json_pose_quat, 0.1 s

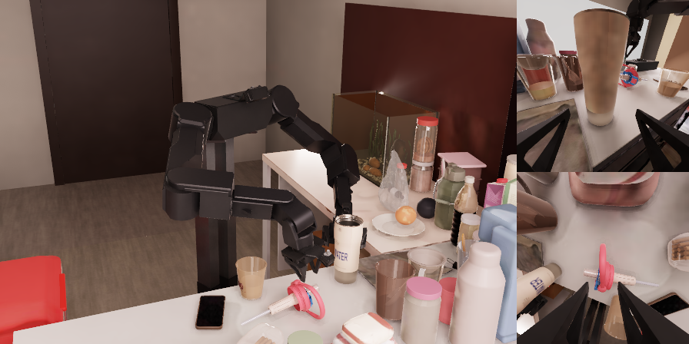R 624 -242 153, 7 21 -97, -16 -96 -22, 43. L 523 81 79, 58 -81 -1, -81 -58 3, 99. Base. Camera 1376 -1250 896, -64 69 -34, 73 68 0
{"right": {"position": [0.624, -0.242, 0.153], "rotation": [0.111, -0.990, 0.085, -0.026], "gripper": 0.043}, "left": {"position": [0.523, 0.081, 0.079], "rotation": [0.331, 0.636, -0.318, 0.621], "gripper": 0.099}, "base": [0.000, 0.000, 0.000]}

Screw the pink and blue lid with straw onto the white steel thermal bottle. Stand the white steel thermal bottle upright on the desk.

{"right": {"position": [0.633, -0.232, 0.146], "rotation": [0.114, -0.989, 0.091, -0.037], "gripper": 0.042}, "left": {"position": [0.534, 0.073, 0.086], "rotation": [0.371, 0.608, -0.353, 0.607], "gripper": 0.100}}
